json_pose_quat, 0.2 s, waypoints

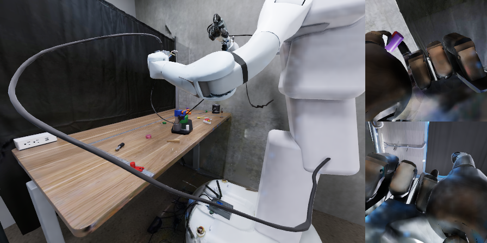R 275 50 580, -17 92 -35, -59 -38 -71, 36, tips -24 -139 245, -23 -186 246, -5 -143 145, 21 -138 143, 37 -147 131. L 574 61 406, 38 -75 -54, 63 -22 74, 13, tips -39 155 227, -40 180 226, -20 155 132, 0 156 130, 15 166 116. Camera 20 779 294, 52 -82 -26, -84 -54 0
{"right": {"position": [0.275, 0.050, 0.580], "rotation": [0.515, -0.792, 0.216, 0.245], "gripper": 0.036, "thumb": [-0.024, -0.139, 0.245], "index": [-0.023, -0.186, 0.246], "middle": [-0.005, -0.143, 0.145], "ring": [0.021, -0.138, 0.143], "little": [0.037, -0.147, 0.131]}, "left": {"position": [0.574, 0.061, 0.406], "rotation": [0.478, 0.781, 0.403, -0.003], "gripper": 0.013, "thumb": [-0.039, 0.155, 0.227], "index": [-0.040, 0.180, 0.226], "middle": [-0.020, 0.155, 0.132], "ring": [0.000, 0.156, 0.130], "little": [0.015, 0.166, 0.116]}}

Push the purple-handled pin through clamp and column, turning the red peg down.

{"right": {"position": [0.275, 0.049, 0.580], "rotation": [0.518, -0.803, 0.200, 0.217], "gripper": 0.034, "thumb": [-0.024, -0.138, 0.245], "index": [-0.023, -0.185, 0.245], "middle": [-0.005, -0.142, 0.145]}, "left": {"position": [0.565, 0.043, 0.419], "rotation": [0.492, 0.782, 0.382, -0.008], "gripper": 0.000, "index": [-0.040, 0.179, 0.226]}}
